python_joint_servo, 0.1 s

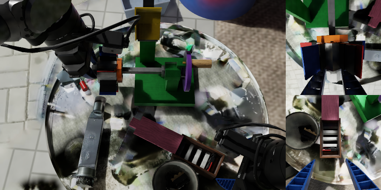R joints -67 -88 76 -139 107 -47 97, 277 -153 79, 17 37 -91, 90 -43 0, 72. L joints -98 50 -98 -57 -57 -69 -22, 496 168 108, -1 -23 -97, -100 -2 1, 30. Camera 126 34 797, 41 1 -91, 3 -100 0
right.servo_j([-1.163, -1.541, 1.330, -2.421, 1.871, -0.814, 1.700])
right.gripper.move(0.072)
left.servo_j([-1.704, 0.874, -1.714, -0.994, -0.987, -1.196, -0.377])
left.gripper.move(0.030)

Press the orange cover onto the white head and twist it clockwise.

left.servo_j([-1.714, 0.846, -1.715, -0.995, -0.989, -1.189, -0.406])
left.gripper.move(0.000)
